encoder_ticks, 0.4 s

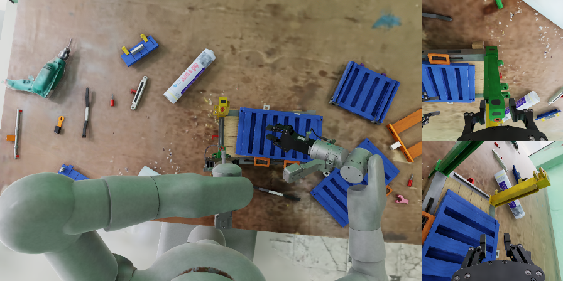R joints 17 46 -15 -99 0 -26 64, 434 -125 140, 26 85 -46, 63 22 75, 28. L joints -143 8 122 -113 -32 4 -58, 326 13 209, 27 6 -96, -19 98 1, 36. Camera 265 32 1150, 12 2 -99, 16 -99 0
2240,2571,1878,921,2051,1748,2776,28,422,2138,3437,760,1682,2092,1384,36

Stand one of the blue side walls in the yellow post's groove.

2426,2607,1747,1027,2057,1610,2870,27,392,2153,3414,764,1661,2076,1354,38
